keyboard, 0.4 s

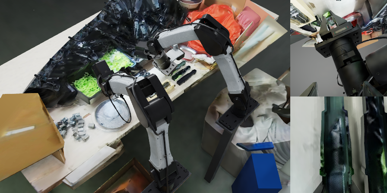R 126 1066 965, 33 90 27, 66 -2 -75, 18. L -10 943 828, 61 40 68, -57 -37 73, 43. Camera 1083, 1 79 61, 100 -1 0

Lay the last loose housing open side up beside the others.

R> w1 j1 x14
